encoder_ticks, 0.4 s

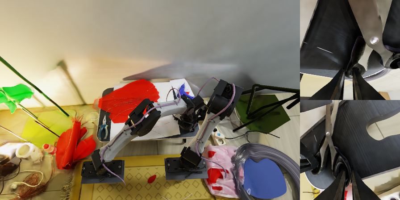R joints -35 127 79 -69 -22 -101, 265 -321 17, -14 55 -82, 85 -37 -39, 9. L joints -62 144 116 -52 18 -102, 201 -271 16, -19 -29 -94, 64 -76 10, 11. Camera -180 -35 902, 56 -1 -83, -4 -100 -2
1647,3494,2942,1263,1801,893,9,1345,3689,3370,1453,2248,885,11

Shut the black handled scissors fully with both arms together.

1601,3422,2847,1324,1776,1001,0,1339,3679,3364,1485,2230,816,4
